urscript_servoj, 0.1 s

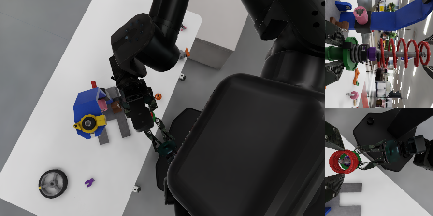R joints -87 -47 101 -140 -13 48 63, 263 -57 273, -16 19 -97, 75 66 1, 45. L joints 4 15 -64 -51 -2 -58 31, 254 -56 112, 82 -57 1, -57 -82 2, 26. Camera 161 16 958, 7 -16 -98, -93 -38 0
servoj([-1.5099, -0.8261, 1.7576, -2.4387, -0.2195, 0.8292, 1.0916]) # right
rq_move(136) # right
servoj([0.0696, 0.2657, -1.1152, -0.8958, -0.0280, -1.0039, 0.5459]) # left
rq_move(187) # left

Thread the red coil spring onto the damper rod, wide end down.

servoj([-1.4820, -0.8241, 1.7593, -2.4285, -0.1882, 0.8223, 1.0944]) # right
rq_move(255) # right
rq_move(255) # left
